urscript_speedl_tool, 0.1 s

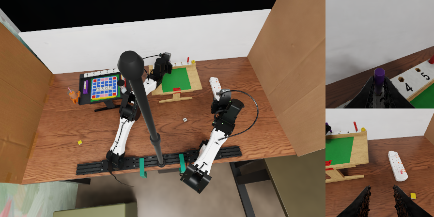R 281 760 470, 1 41 91, 100 -1 -1, 30. L 21 820 812, 36 26 90, 93 -1 -37, 10. Camera 1011, -2 88 48, 100 2 0

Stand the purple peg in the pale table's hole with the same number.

speedl(in_tool([0.000, 0.000, 0.000, 0.00, 0.00, 0.00]), a=5) # right
rq_move(173) # right
speedl(in_tool([0.000, 0.000, 0.000, 0.00, 0.00, 0.00]), a=5) # left
rq_move(255) # left
